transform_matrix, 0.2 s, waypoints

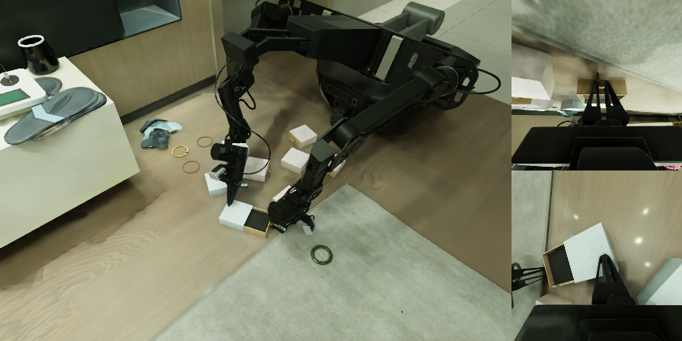R 473 25 48, 56 36 -74, 13 -93 -35, 0. L 412 185 24, 20 -38 -90, 88 47 -1, 10. Camera 862 617 948, -45 -52 -73, -76 65 0
right matrix: 0.815 0.135 0.564 0.473 -0.095 -0.928 0.359 0.025 0.572 -0.346 -0.744 0.048; gripper: 0.000
left matrix: -0.427 0.883 0.195 0.412 0.795 0.470 -0.383 0.185 -0.430 -0.008 -0.903 0.024; gripper: 0.010

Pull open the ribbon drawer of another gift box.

right matrix: 0.825 0.136 0.548 0.466 -0.076 -0.935 0.348 0.022 0.559 -0.329 -0.761 0.052
left matrix: -0.425 0.884 0.197 0.410 0.799 0.468 -0.378 0.184 -0.426 -0.003 -0.905 0.024; gripper: 0.005
